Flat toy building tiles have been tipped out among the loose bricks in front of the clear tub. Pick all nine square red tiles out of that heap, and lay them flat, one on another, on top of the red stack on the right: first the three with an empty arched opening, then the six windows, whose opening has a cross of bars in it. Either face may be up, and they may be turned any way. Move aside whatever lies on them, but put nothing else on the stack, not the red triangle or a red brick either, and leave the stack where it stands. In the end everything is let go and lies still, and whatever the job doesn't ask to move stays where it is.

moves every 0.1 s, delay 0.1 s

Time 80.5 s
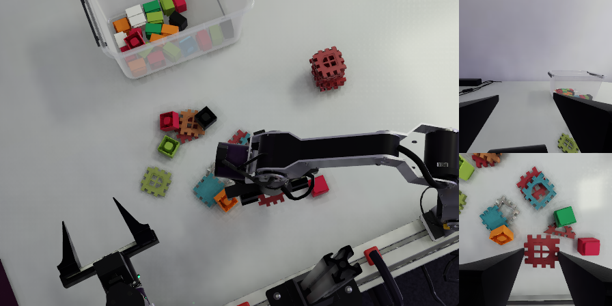C574 R519832330502600500596498530052 L440796313456506590590500544088

R518469543
R517473542501502502490
R515479538501503502490
R515484535
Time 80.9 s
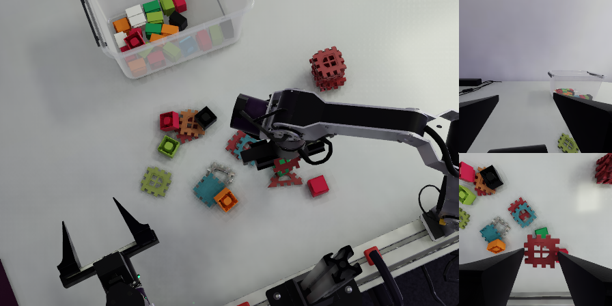C574 R525823342501600500595499530052 L440796313456506590590500544088

R516488536
R517491537
R517493537501502501490
R517496537
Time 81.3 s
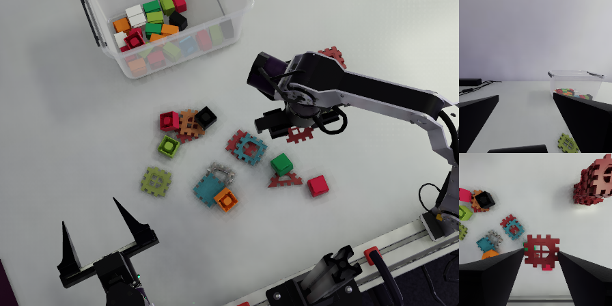C574 R532819357500600500595500530051 L440796313456506590590500544088

R518498537
R518500537
R518501537
R519502537
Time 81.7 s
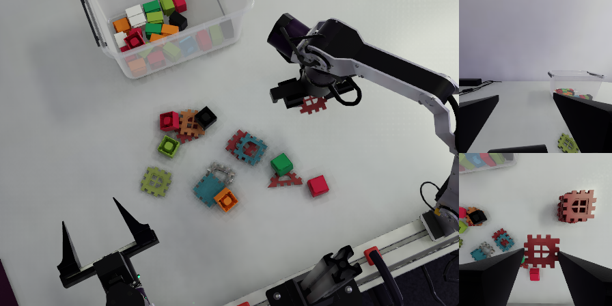C574 R538817370499600501595501530052 L440796313456506590590500544088

R519503537500502499490
R518506536
R518510536
R516511530
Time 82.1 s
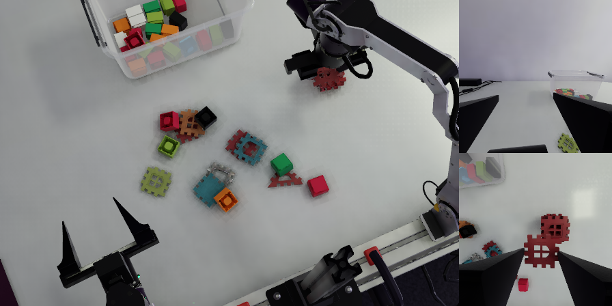C574 R544818382499600502595500531052 L440796313456506590590500544088

R510516520
R505520512
R503516505
R503510500
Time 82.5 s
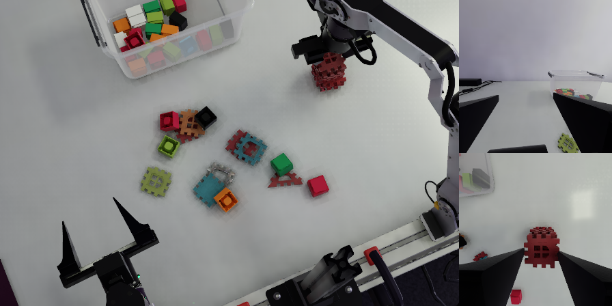C574 R547822389499600502596500529052 L440796313456506590590500544088

R501505500500500500514
R500503500500500500512
R501495500500500500509
R501486500
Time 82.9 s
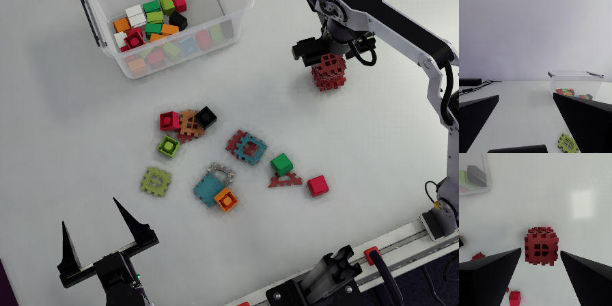C574 R548823389499600502596500529062 L440796313456506590590500544088

R494475494
R485465490501499501500
R486475493
R491489497
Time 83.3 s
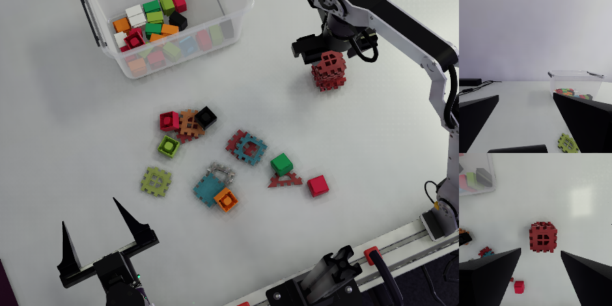C574 R546815387500600501596500528063 L440796313456506590590500544088

R497498499
hold
hold
R494503496500497500500
R479509487500488500500
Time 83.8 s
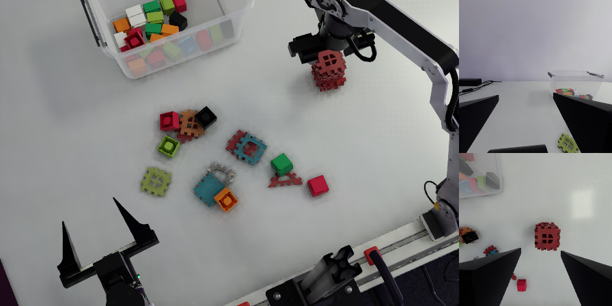C574 R545813386499600502596500530063 L440796313456506590590500544088

R459518473500477499500
R443527458499469499500
R438534444498464499500
R441536436499462499500
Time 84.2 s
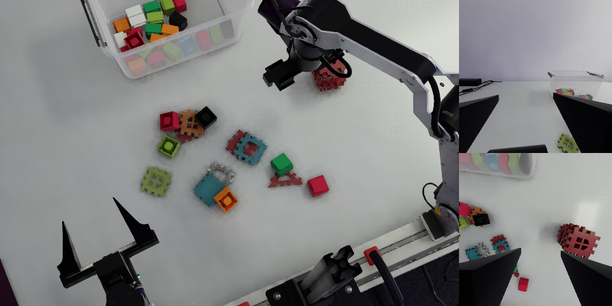C574 R529819376498600502582501557063 L440796313456506590590500544088

R450534433499465498500
R463529440499471498500
R477520459499481498500
R491511480500491499500
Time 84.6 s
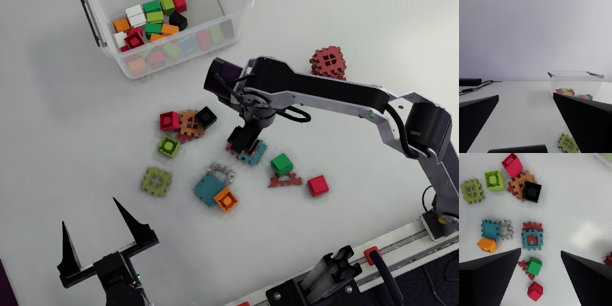C574 R511829355499600500551500586063 L440796313456506590590500544088

R498505494
R499502499
hold
hold
